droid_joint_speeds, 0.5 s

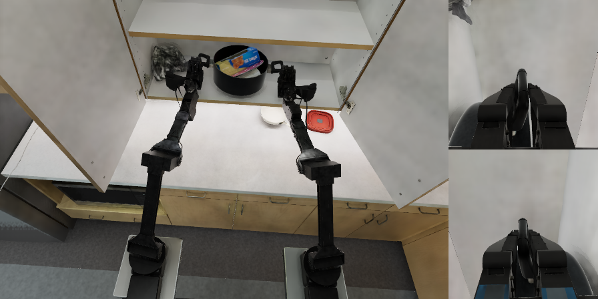R joints 12 44 -43 83 -12 7, 754 -180 449, 100 -1 -4, -4 1 -100, 12. L joints -12 45 -48 -102 -13 13, 759 186 463, 100 2 -2, 2 -2 100, 14. Camera -176 42 1183, 56 1 -83, 5 -100 2

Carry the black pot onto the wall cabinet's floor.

[-0.01, 0.15, -0.16, 0.09, 0.01, -0.10, 1.00, 0.01, 0.16, -0.17, -0.01, 0.00, 0.02, 1.00]
